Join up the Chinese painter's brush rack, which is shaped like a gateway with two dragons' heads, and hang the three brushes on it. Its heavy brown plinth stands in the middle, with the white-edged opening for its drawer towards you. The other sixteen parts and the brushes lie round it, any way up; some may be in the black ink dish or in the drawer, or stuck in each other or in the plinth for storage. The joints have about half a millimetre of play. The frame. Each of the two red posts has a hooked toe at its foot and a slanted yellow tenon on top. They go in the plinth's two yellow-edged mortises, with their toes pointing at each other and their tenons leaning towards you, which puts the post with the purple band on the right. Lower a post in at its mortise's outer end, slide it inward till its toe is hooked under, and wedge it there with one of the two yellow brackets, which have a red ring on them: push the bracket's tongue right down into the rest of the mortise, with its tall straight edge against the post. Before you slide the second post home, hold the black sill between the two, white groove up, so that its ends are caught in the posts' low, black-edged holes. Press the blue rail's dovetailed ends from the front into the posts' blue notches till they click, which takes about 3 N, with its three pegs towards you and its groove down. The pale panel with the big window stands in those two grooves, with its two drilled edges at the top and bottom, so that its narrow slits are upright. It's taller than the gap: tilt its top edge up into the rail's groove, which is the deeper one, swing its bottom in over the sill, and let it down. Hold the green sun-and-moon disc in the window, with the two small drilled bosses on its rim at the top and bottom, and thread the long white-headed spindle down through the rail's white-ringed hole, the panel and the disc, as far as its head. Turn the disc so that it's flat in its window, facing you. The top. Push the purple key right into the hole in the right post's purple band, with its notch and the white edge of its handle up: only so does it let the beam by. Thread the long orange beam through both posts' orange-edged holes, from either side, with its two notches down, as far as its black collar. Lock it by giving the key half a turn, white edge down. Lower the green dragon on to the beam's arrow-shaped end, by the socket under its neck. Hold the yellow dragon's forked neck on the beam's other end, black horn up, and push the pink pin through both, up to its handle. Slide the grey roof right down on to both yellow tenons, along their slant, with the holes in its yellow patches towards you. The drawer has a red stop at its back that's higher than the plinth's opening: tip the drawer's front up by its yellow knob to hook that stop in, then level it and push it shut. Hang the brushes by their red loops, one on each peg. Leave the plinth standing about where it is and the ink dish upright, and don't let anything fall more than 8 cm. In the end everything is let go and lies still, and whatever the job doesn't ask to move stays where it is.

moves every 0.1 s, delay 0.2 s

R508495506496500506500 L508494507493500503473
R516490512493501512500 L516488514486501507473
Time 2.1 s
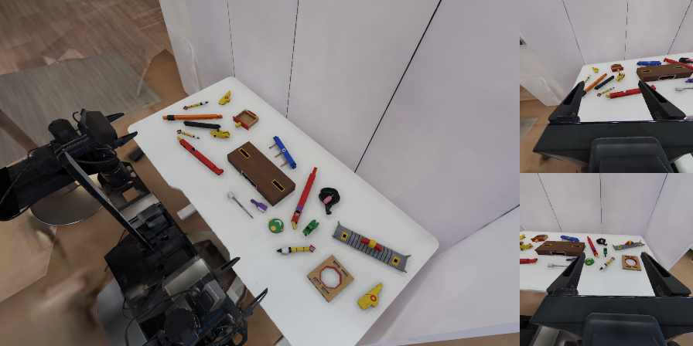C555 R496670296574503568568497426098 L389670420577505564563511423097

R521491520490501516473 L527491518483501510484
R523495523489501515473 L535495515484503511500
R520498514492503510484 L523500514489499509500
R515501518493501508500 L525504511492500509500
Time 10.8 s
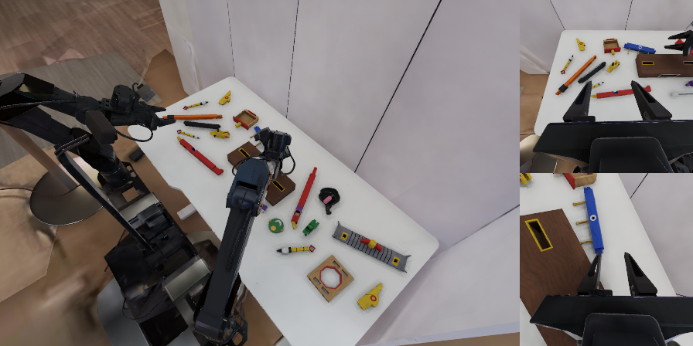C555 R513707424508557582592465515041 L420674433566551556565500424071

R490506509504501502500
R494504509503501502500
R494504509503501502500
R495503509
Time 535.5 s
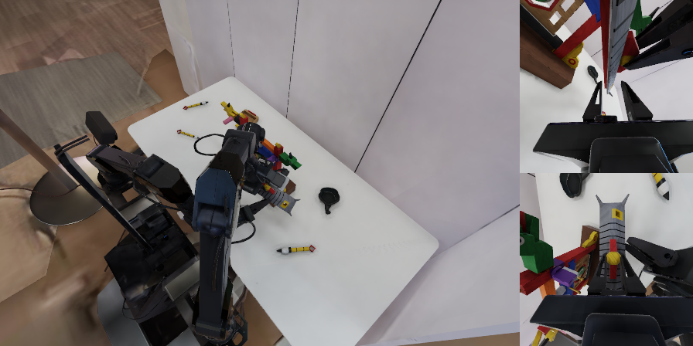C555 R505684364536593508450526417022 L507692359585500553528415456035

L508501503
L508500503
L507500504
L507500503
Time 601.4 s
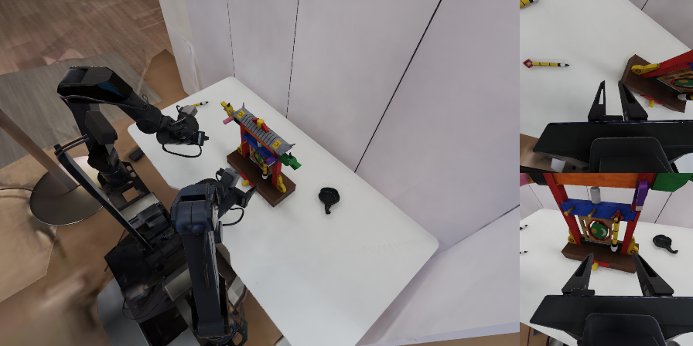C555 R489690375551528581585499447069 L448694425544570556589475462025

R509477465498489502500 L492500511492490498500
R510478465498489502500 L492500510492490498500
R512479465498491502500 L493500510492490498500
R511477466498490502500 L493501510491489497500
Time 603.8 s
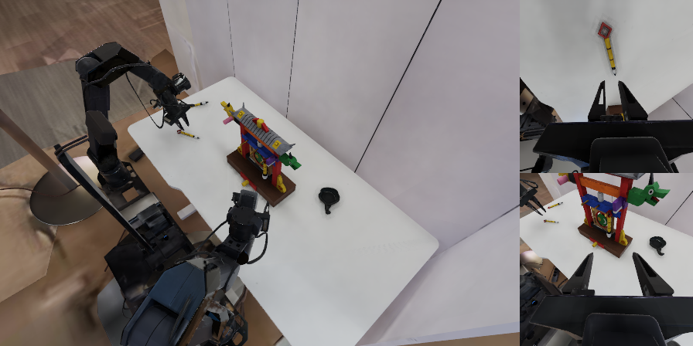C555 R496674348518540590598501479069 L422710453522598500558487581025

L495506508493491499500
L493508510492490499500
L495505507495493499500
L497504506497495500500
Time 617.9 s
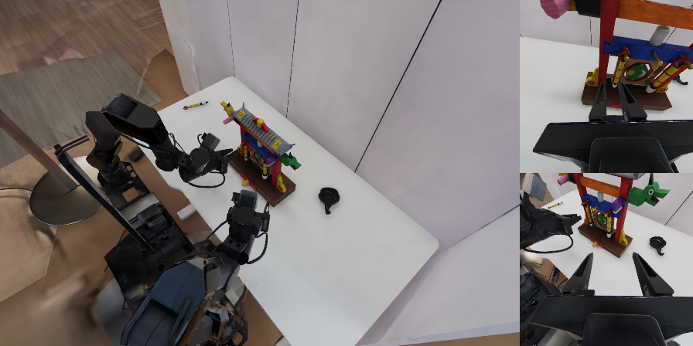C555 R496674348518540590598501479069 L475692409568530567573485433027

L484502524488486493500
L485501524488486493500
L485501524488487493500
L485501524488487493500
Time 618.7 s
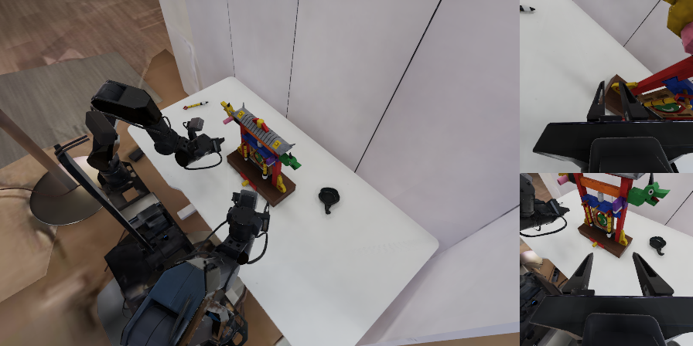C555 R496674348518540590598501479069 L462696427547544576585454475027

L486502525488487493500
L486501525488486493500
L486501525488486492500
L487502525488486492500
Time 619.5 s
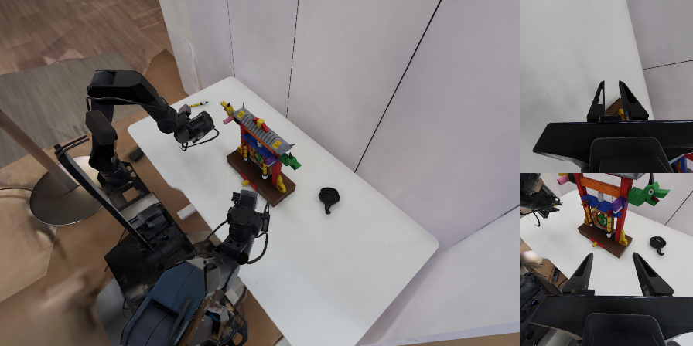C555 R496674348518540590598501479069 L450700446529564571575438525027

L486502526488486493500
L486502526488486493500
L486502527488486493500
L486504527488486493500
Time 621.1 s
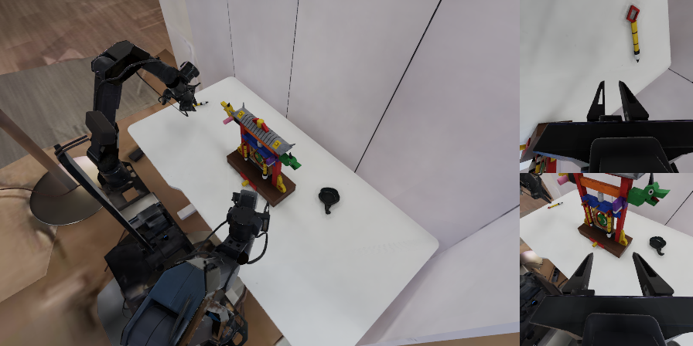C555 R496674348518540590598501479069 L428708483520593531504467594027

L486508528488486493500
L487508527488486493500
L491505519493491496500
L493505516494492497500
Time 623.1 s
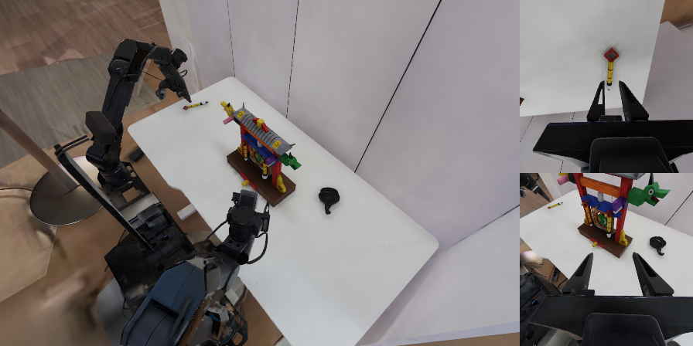C555 R496674348518540590598501479069 L419716503530595509465503594027

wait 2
L501503499502500502500
L502506499504499503500
L502507497505499504500
L504506496505500505500
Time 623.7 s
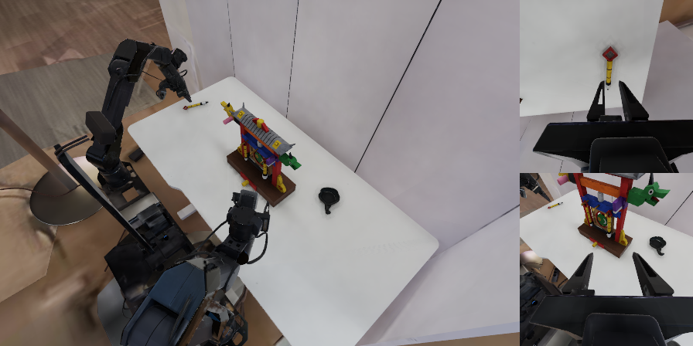C555 R496674348518540590598501479069 L418717503529595511464500593027

L504505497505500505500
L504505497504501503500
L502502497
hold
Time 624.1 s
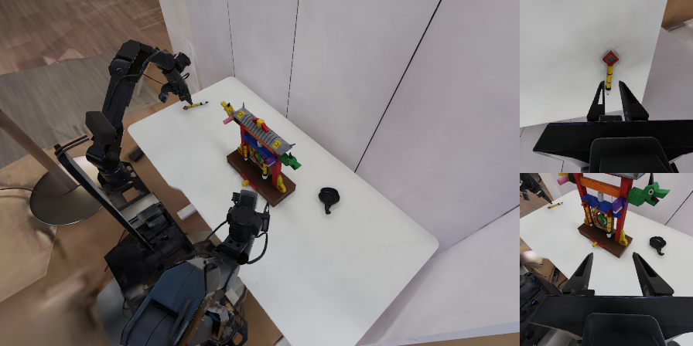C555 R496674348518540590598501479069 L420720503524596517464493593027

hold
hold
hold
hold
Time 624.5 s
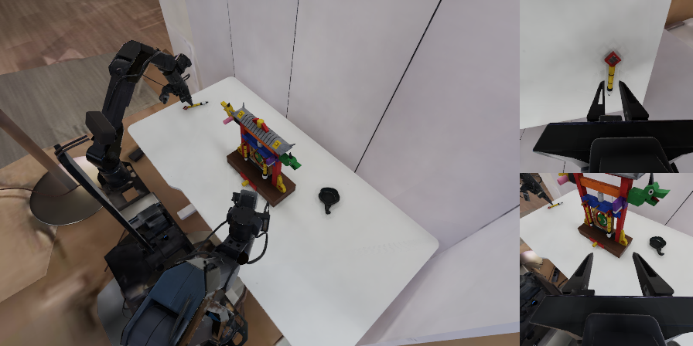C555 R496674348518540590598501479069 L420720502524596517464492593027

hold
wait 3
L500501500500500500495
L501502500501500500495
L501506500
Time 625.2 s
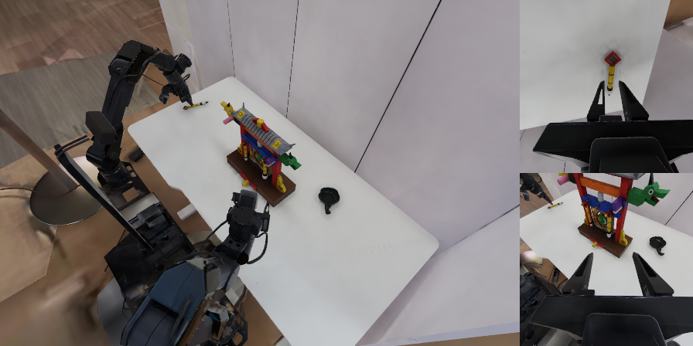C555 R496674348518540590598501479069 L420720502524596517465492593026

L502508500
L501510500
L501508500
L500509500498499500500
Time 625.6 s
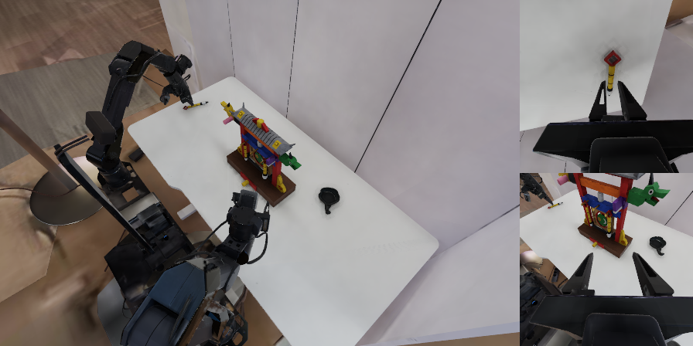C555 R496674348518540590598501479069 L421721503524595519465490593023

L501509501
L502510501
L501507501
L501503501500500500477
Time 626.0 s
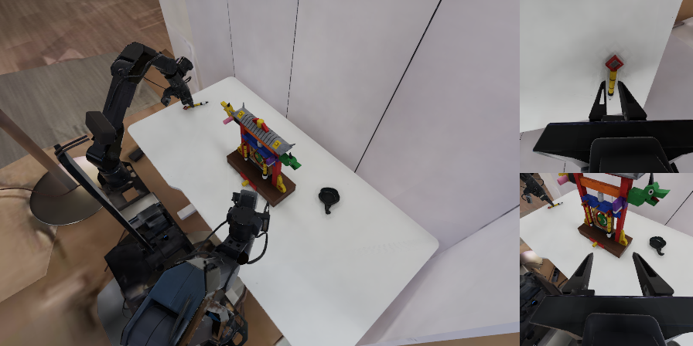C555 R496674348518540590598501479069 L420724502523596518464491593023

L501502501500500500477
L501502500500500500489
L501501500500500500491
L501501500500500500491
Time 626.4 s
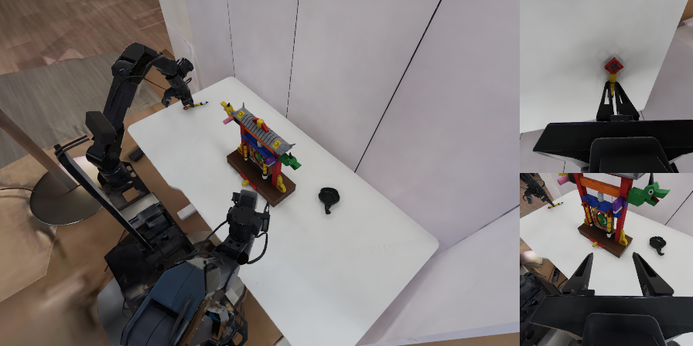C555 R496674348518540590598501479069 L421725503524595518464491593009

L500501500499500500491
hold
hold
hold
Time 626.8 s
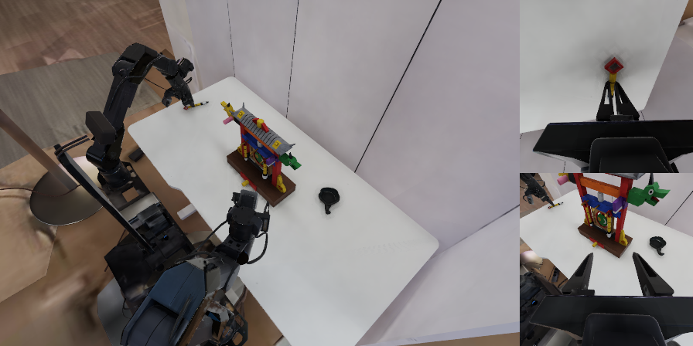C555 R496674348518540590598501479069 L421725503524596518465491593009

hold
L500488499
L500476498501501501491
L501473490506505502491
L503475482510509503491
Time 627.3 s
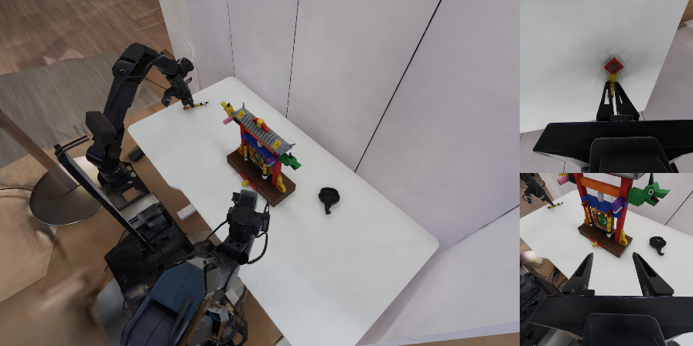C555 R496674348518540590598501479069 L420723501522596515465493593009

L504483469511513506491
L503487465511514507491
L505488464511514507491
L505487465512514507491
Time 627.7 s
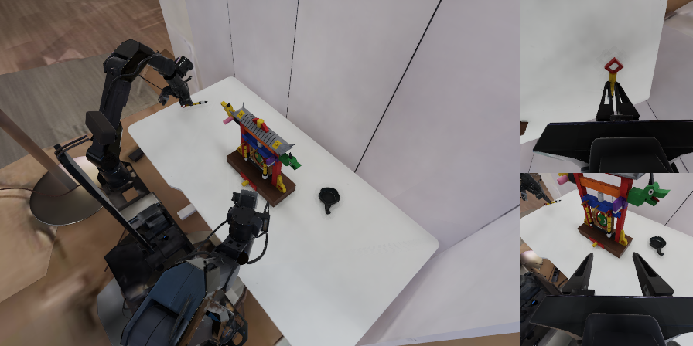C555 R496674348518540590598501479069 L421717493519595527479477595009

L506488465512515507491
L507489466512515506491
L508490467512514506491
L508490467511514507491
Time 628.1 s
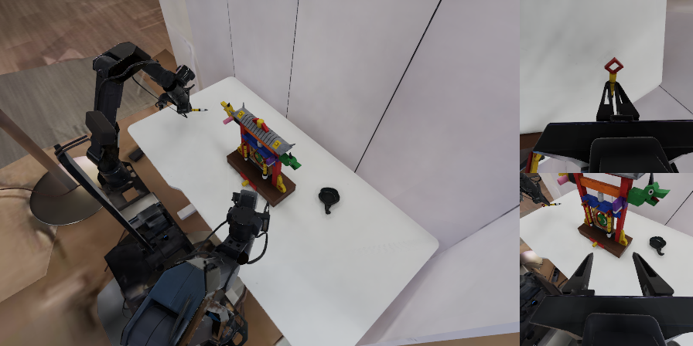C555 R496674348518540590598501479069 L423713481515591539500461592009

L509490467511515507491
L510490468512515506491
L511491468512515506491
L511491468512515507491
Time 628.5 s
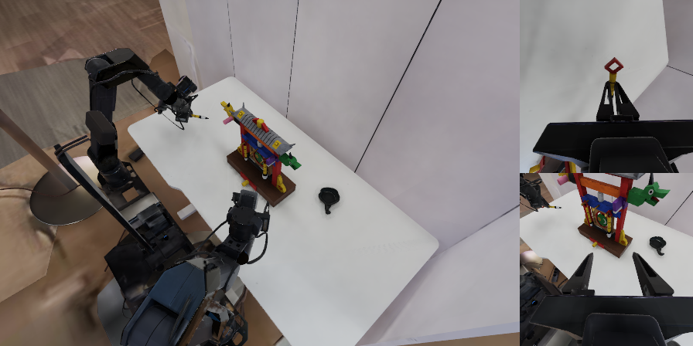C555 R496674348518540590598501479069 L426710469515585550521448583009

L512491469511515507491
L512492469511515506491
L513492470512515506491
L513492469512515507491
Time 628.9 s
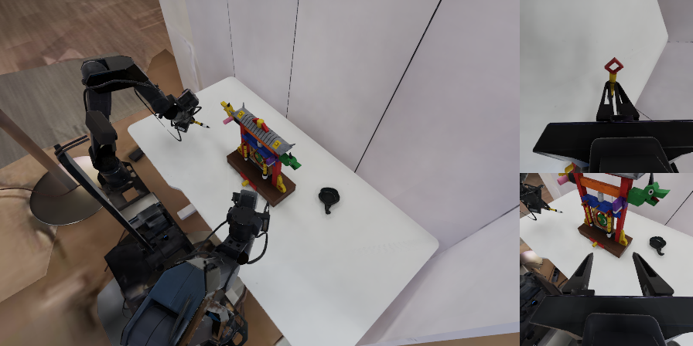C555 R496674348518540590598501479069 L431708458517578560541439568009

L514493470511515507491
L515493470511515507491
L515493471511514507491
L516494471511515507491
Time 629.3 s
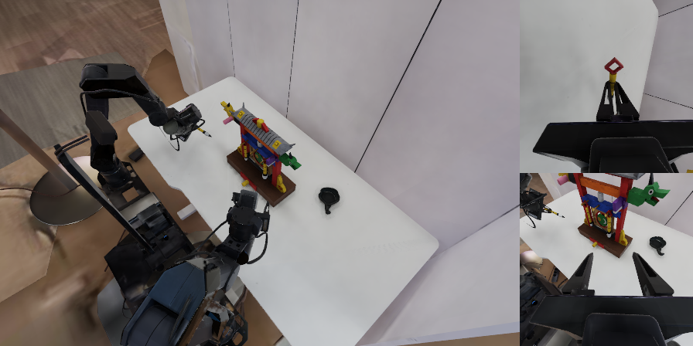C555 R496674348518540590598501479069 L436705448521570568559435548009

L517494472511515506491
L518494472512515506491
L518494472512515507491
L518494472511514507491
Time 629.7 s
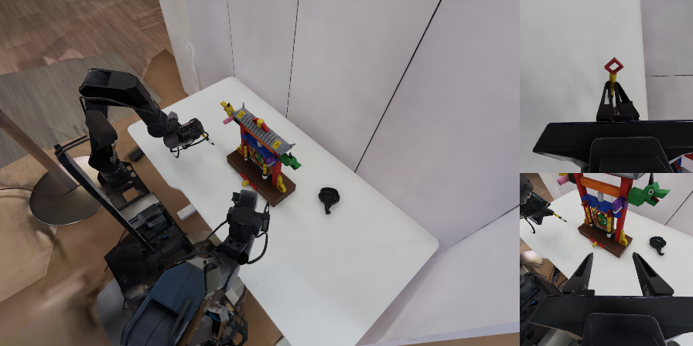C555 R496674348518540590598501479069 L442702437529560574572435525009

L519494473511514507491
L521493473511515506491
L521494473511514506491
L521493474511514506491
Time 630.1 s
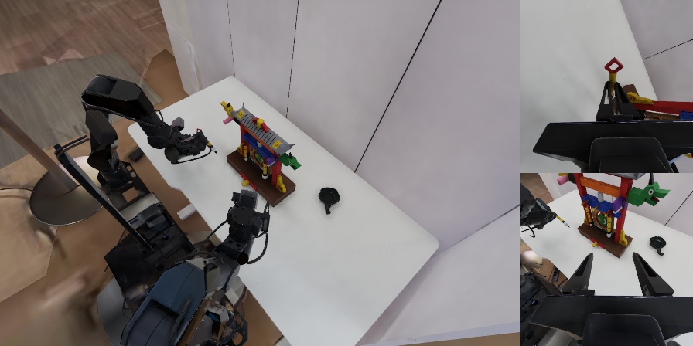C555 R496674348518540590598501479069 L449701427537552577582442500009

L522493474511514506491
L522493475511514505491
L523494475511514506491
L523494475511513506491
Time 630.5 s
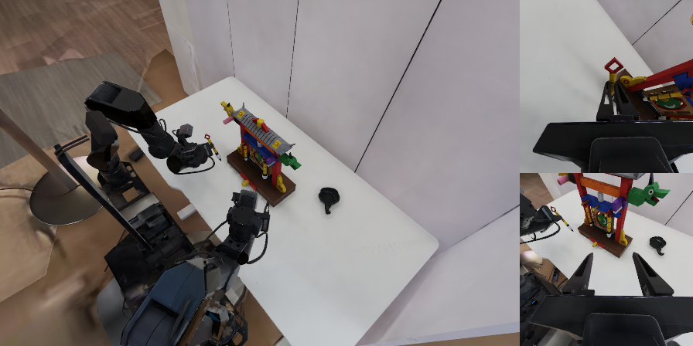C555 R496674348518540590598501479069 L457699418547544576584453475009

L524493476511513505491
L525493476511514505491
L526494477511514506491
L527494477510514506491
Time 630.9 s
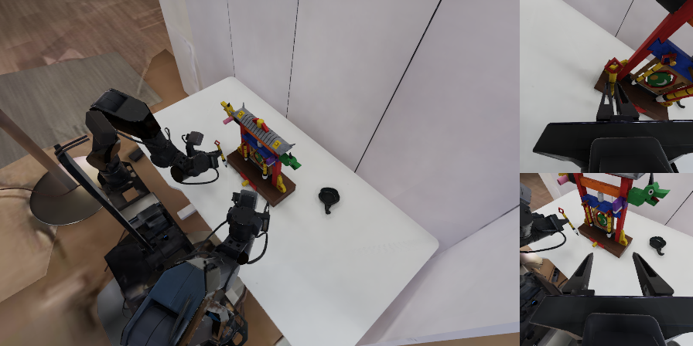C555 R496674348518540590598501479069 L466697409558537573582467452009

L528494478510514505491
L528494479510513505491
L517496487505508502491
L516496489504507502491
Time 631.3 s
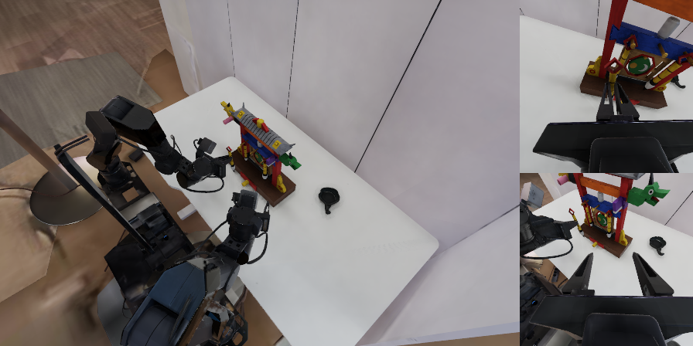C555 R496674348518540590598501479069 L476695401567532567573485434009

L518495489506508503491
L519495489506508502491
L513496492504505502491
L511496495503504501491
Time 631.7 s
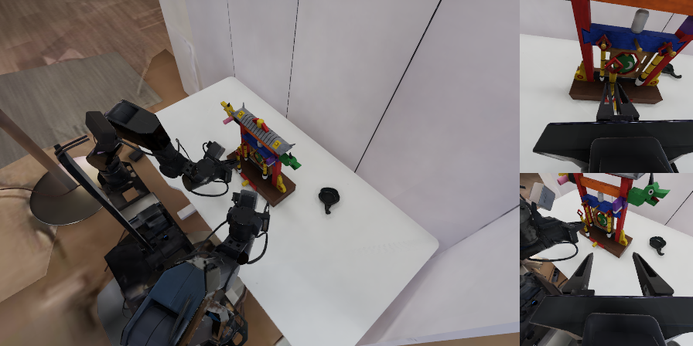C555 R496674348518540590598501479069 L482694397572530562567493426009

L511496496503504501491
L510497498502503501491
L509497499501503501491
L509496500502502501491
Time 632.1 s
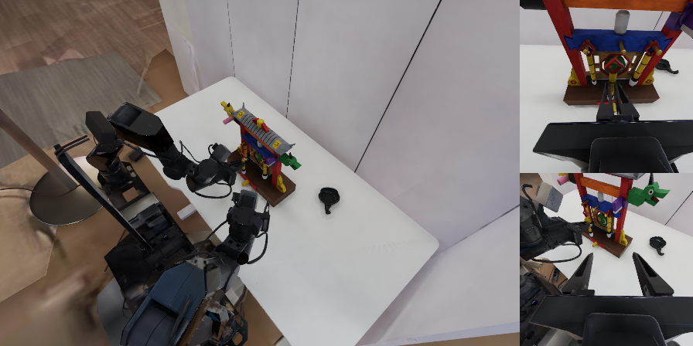C555 R496674348518540590598501479069 L486694395574530560563498423009

L509497500502502501491
L508498499502502500491
L505498500
L502497501
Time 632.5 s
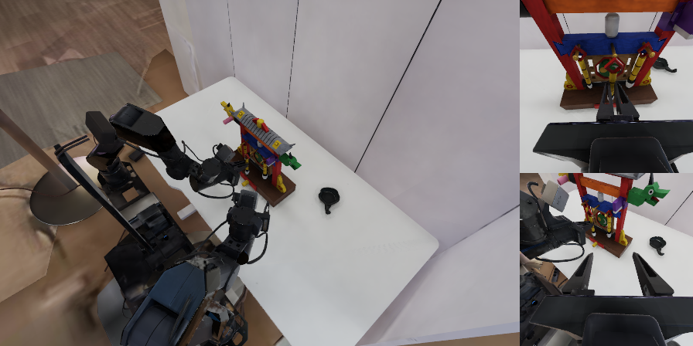C555 R496674348518540590598501479069 L489693395576530558561501421009

L501497501
L501496501
L501497500
L501497500
L501497500
L501498501
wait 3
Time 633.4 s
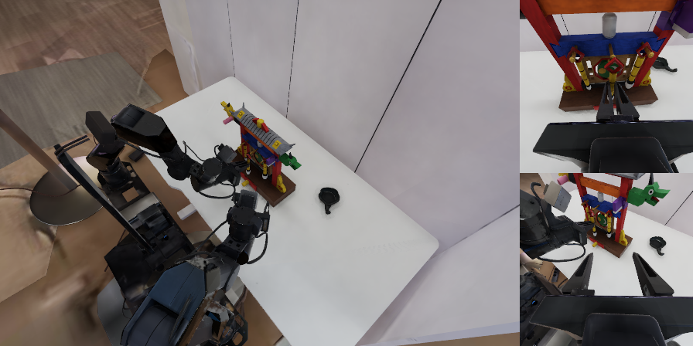C555 R496674348518540590598501479069 L490693395576529558561501421009

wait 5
L501499501500500499491
L501498502501500498491
L501499502501500498491
L503501504
L505502506
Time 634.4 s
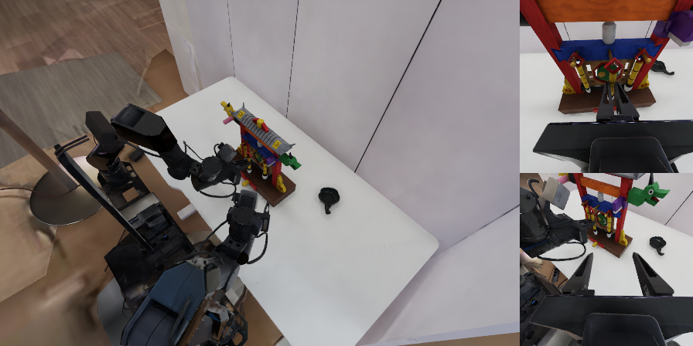C555 R496674348518540590598501479069 L491691395577526558560499420009

L507503507
L507503506
L504503504
L504503504
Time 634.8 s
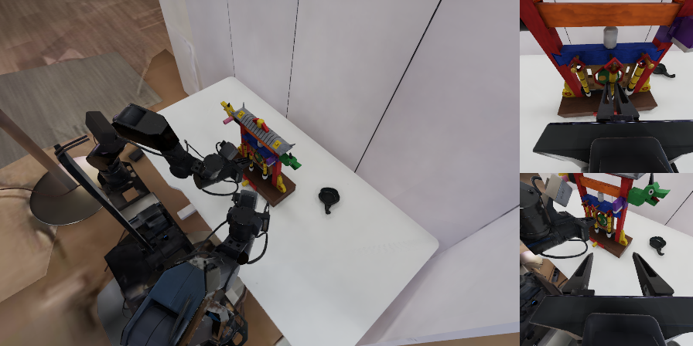C555 R496674348518540590598501479069 L493691398577526558561499420009

L505503504
L503503504
L502505503
L502507502
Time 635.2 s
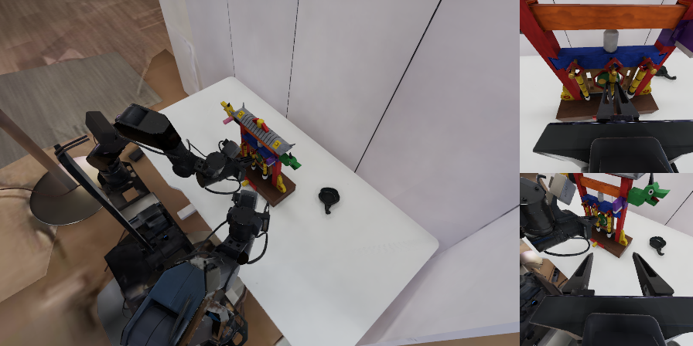C555 R496674348518540590598501479069 L494691399577526558561499420009

L502506502
L501504501
hold
hold
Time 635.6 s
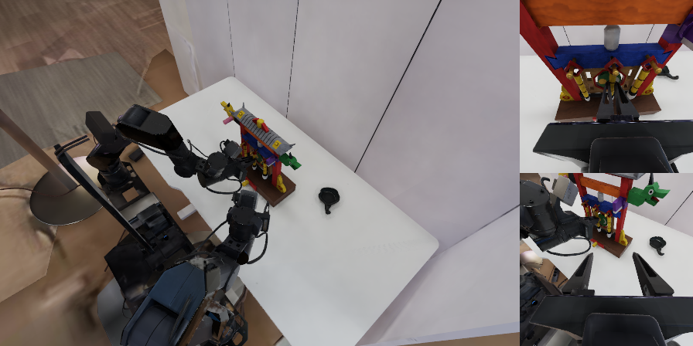C555 R496674348518540590598501479069 L495692399577526558561500420009

L500502500
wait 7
L500500500500500499515
L500500500500500499515
L499501501500500500513
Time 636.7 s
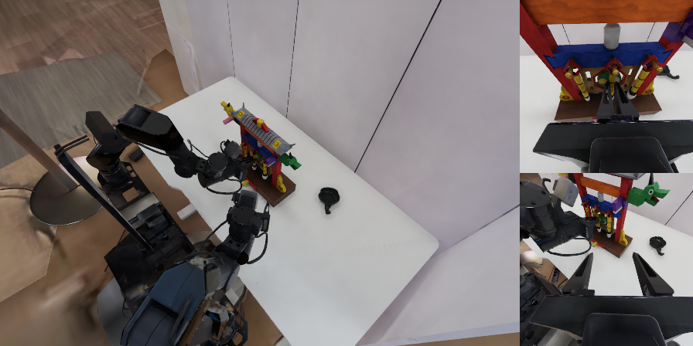C555 R496674348518540590598501479069 L495692399577526558561499420011

hold
hold
hold
hold
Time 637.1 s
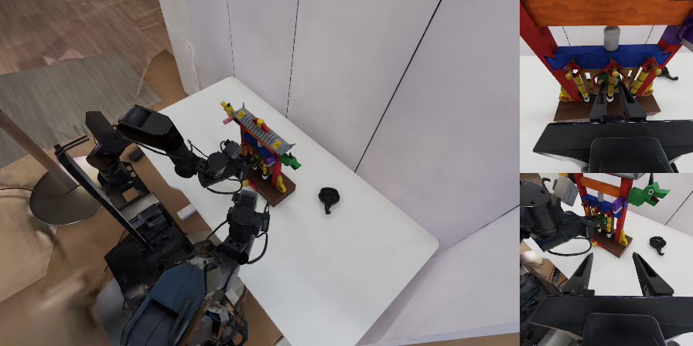C555 R496674348518540590598501479069 L495693399577526558561499420023

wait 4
R500495503501501500500 L489496491
R499490507 L478491482
R499491506 L482491483
R501495518503502499460 L486491486
R504500530504505499460 L484493492499500499500
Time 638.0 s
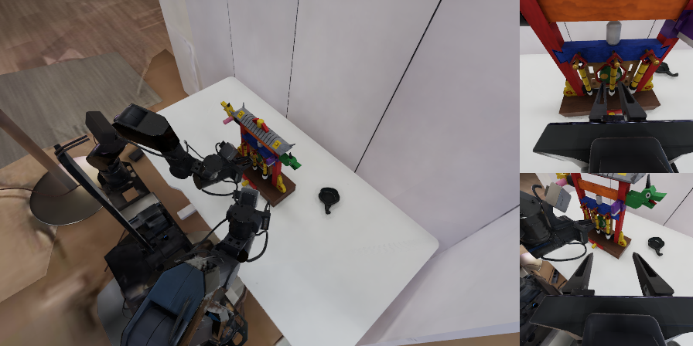C555 R496672349520539590598501478069 L490691395578526557560500420023

R501504533503503500460 L484494492
R501508534502502500463 L480488497500505500536
R504508536503503499475 L475486504500508500536
R505511539503504499493 L471483508499509500524
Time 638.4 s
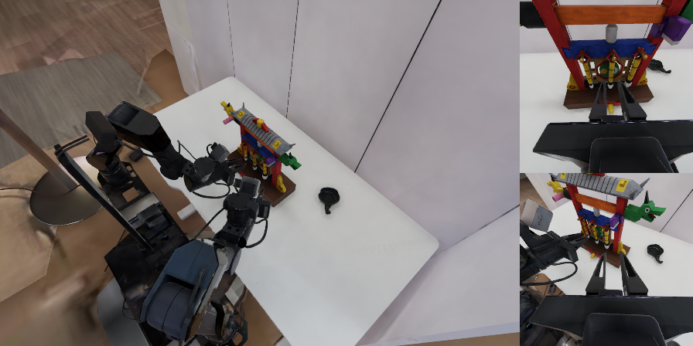C555 R499671360527533591596501471008 L484689393579527556558500419036

R502509525 L481489508499504500505
R503508523500501500500 L480488510500505500500
R508506527502502500500 L475487512500509500500
R510508534502502500500 L468482517500510500500
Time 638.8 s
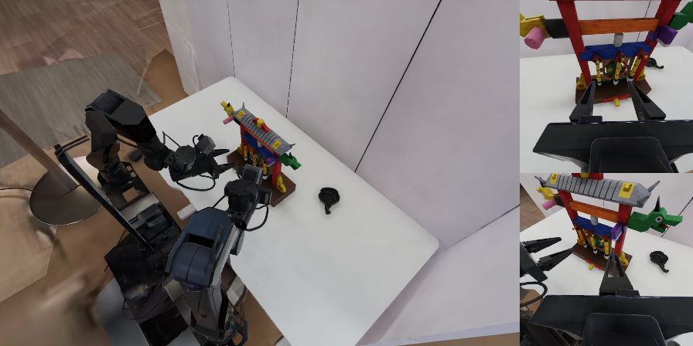C555 R501674371531530590595501467000 L476685395584527547549500413059

R506509522 L467480519500510499500
R501503509 L468481519499510500500
R499500502 L468482520499509500500
L468481520500509500500
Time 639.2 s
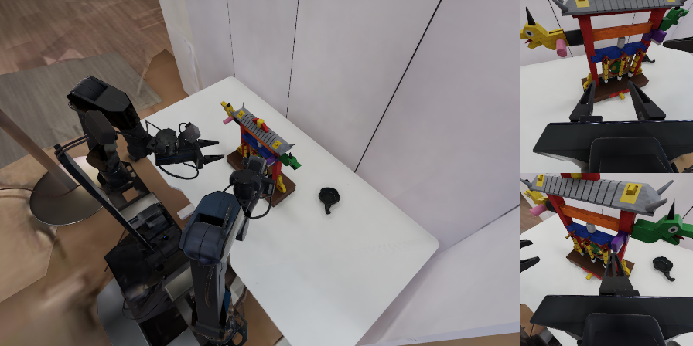C555 R504677379533529590594501466000 L464678401590528532534499406059

L468483521500510500500
L470483520500509500500
L480488516500504499500
L485489513500503499500
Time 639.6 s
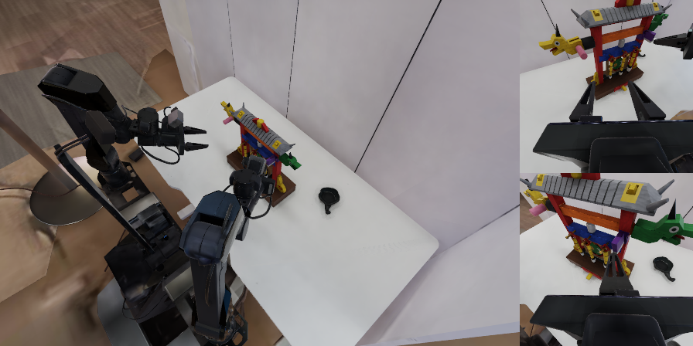C555 R503676379532529590594501466000 L453672407594530517518500402059

L486492510500504500500
L486490512500503500500
L488491510500503499500
L491493509500502499500
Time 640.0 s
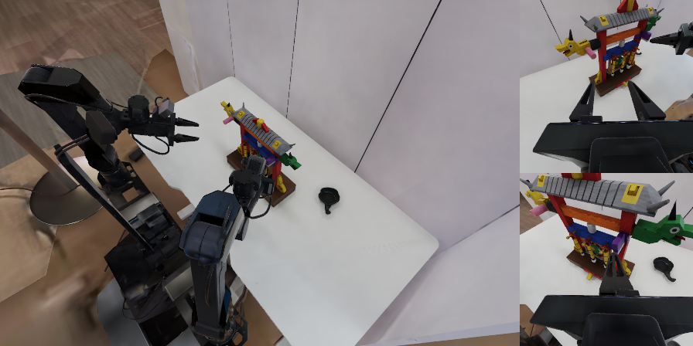C555 R503676379532529590594501466000 L447669411595530511512499401059

L493492507500501499500
L494494506500501500500
L495493505500502499500
L495493505
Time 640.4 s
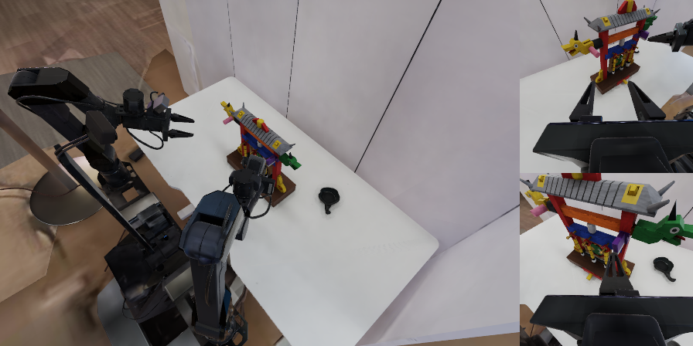C555 R503676379532529590594501466000 L444668413595530508508499400059

L495494505500501499500
L498495503
L500497503
L501498501
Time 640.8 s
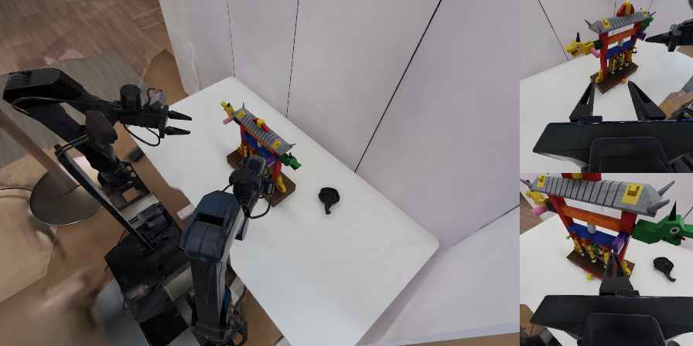C555 R503676379532529590594501466000 L442667414595530505506499400059

L501498501
L501498501
L501498500
hold
hold
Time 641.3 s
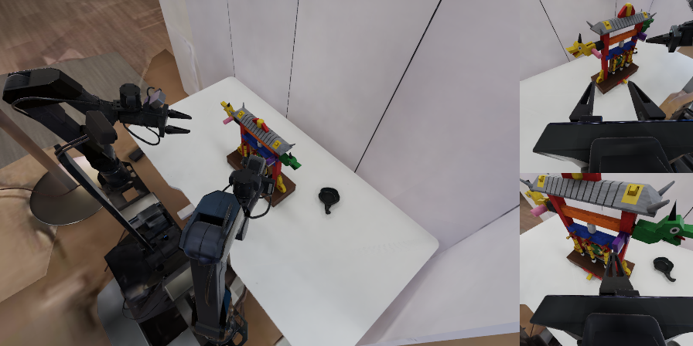C555 R503676379532529590594501466000 L442666414595529506506499400059

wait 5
R502500500
R505501501
R506500501
R505500502
R505501502
R504502502
